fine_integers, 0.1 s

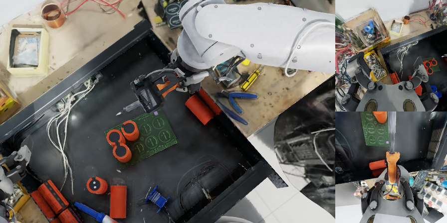R 455 -136 128, 5 21 -98, 99 9 7, 20. L 463 238 217, 81 -14 -57, -15 -99 3, 121. Camera 228 -3 920, 22 -10 -97, -44 -90 0
45516,-13641,12752,-20355,-22348,-2868,1973,46252,23780,21666,26908,-1850,14096,12060

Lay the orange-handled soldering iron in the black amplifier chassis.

47016,-10086,12796,-19951,-22656,-2851,0,46252,23780,21665,26908,-1850,14096,12060
